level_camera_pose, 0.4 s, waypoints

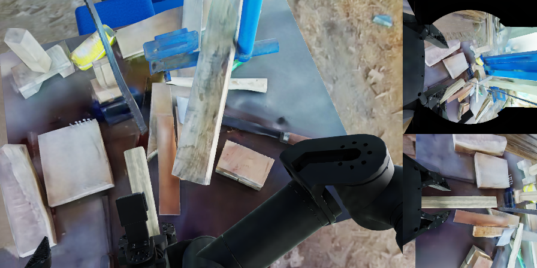R -108 793 81, -15 90 40, 97 5 25, 64. L -304 629 72, 15 58 80, 98 0 -19, 108. Camera 817, 0 93 36, 100 0 0
R473698270485590540597505525064 L424657268515558580598500481108

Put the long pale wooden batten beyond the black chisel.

R473699270485591540597505526016
